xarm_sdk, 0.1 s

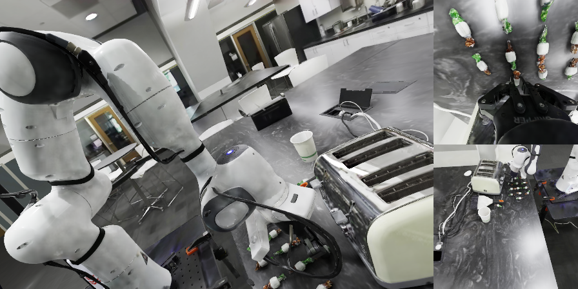R 453 -169 16, 21 -7 -97, 32 95 0, 21. Camera 309 -533 512, 13 94 -31, 84 -27 -47
arm.set_servo_cartesian([453.1, -169.2, 15.8, -179.8, 12.9, 161.4])
arm.set_gripper_position(198)

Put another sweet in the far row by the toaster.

arm.set_servo_cartesian([451.3, -168.8, 16.8, -179.8, 13.0, 161.8])
arm.set_gripper_position(41)
